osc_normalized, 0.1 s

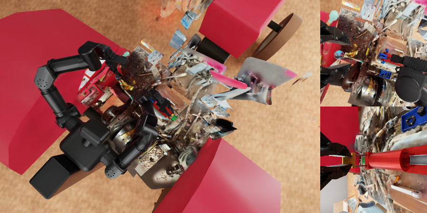R 490 -264 277, -4 -73 -68, 100 -5 0, 20. L 467 173 488, 4 -25 -97, -96 -28 3, 52. Camera 324 -289 1586, 12 10 -99, 66 -76 0

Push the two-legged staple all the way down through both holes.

[0.001, 0.000, -0.011, 0.000, 0.000, 0.000, 0.85, 0.000, 0.000, 0.000, 0.000, 0.000, 0.000, -0.02]
